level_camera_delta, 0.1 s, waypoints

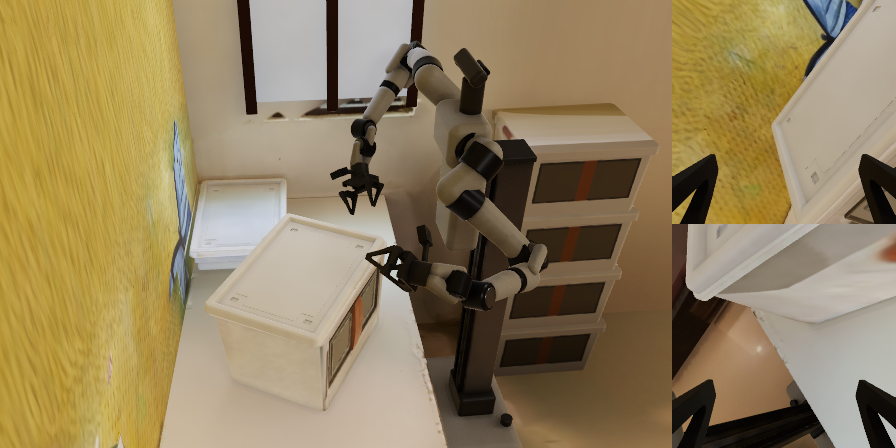R 80 1097 1695, 6 62 -78, -67 60 43, 89. L 97 942 1213, -85 15 51, 41 79 46, 89. Camera 1381, 0 56 83, 100 0 0

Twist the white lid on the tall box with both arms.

R506504491491511494500 L502516483528491491500
